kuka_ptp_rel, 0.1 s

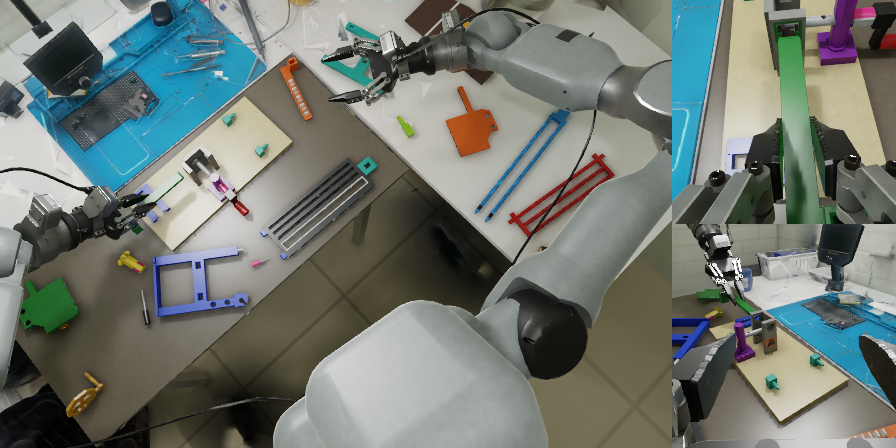R joints -117 -21 56 85 98 26 -58, 531 -232 211, 40 90 -17, 92 -40 0, 81. L joints 127 44 -66 -78 -80 -6 50, 562 169 84, 15 -69 -70, -98 -20 -1, 18. Camera 98 34 1074, 22 -14 -96, -55 -84 0

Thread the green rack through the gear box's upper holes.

R: GRIP(79.5)
L: PTP_REL {A1 0.68, A2 0.01, A3 -0.32, A4 0.46, A5 -0.48, A6 -0.62, A7 0.23}
L: GRIP(0.0)
